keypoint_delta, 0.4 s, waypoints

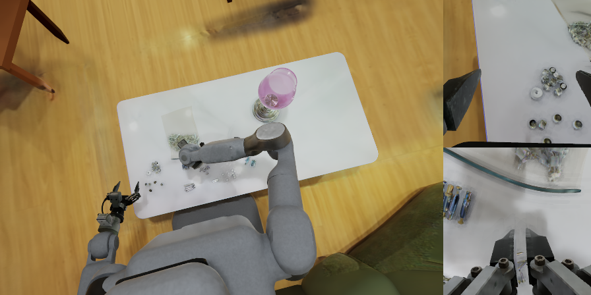R -132 1191 111, -1 100 0, 75 0 66, 12. L -443 1050 -3, 2 59 81, 100 -2 0, 88. Camera 1232, 0 99 15, 100 0 0

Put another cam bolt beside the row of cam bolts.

R567495525514500497487499505
